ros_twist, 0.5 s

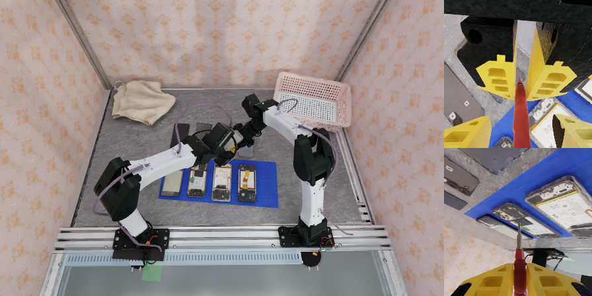R 325 -25 114, -23 66 -71, -79 -56 -25, 10. L 300 -1 135, 50 -33 -80, -74 -64 -20, 47. Camera -166 27 945, 50 -2 -86, -1 -100 2

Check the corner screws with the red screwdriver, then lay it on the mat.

right_twist: {linear: {x: 0.000, y: 0.000, z: 0.000}, angular: {x: 0.00, y: 0.00, z: 0.00}}
right_gripper: {position: 0.000}
left_twist: {linear: {x: 0.000, y: 0.000, z: -0.001}, angular: {x: 0.00, y: 0.00, z: 0.00}}
left_gripper: {position: 0.042}
